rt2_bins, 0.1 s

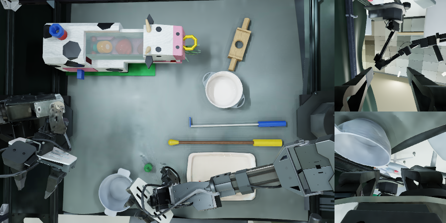R -260 150 90, -38 62 -68, -75 -64 -17, 35. L -159 355 257, -93 34 -16, -34 -94 -3, 58. Camera 9 3 859, 3 5 -100, 0 -100 -5

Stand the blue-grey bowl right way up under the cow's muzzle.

0 128 128 128 128 128 128 115 128 128 128 128 128 128 11
